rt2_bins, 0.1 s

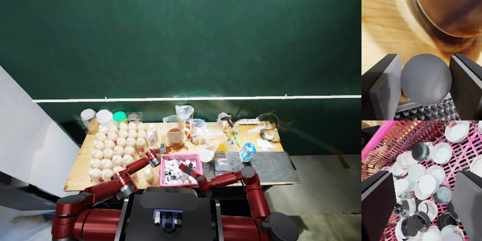R 417 -56 133, 56 34 -75, -23 -81 -54, 46. L 614 111 47, 54 -35 -77, 0 -91 41, 36. Camera -64 -32 1269, 64 2 -77, 5 -100 1

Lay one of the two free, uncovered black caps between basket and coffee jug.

0 123 127 118 92 125 141 107 128 128 125 128 128 128 153
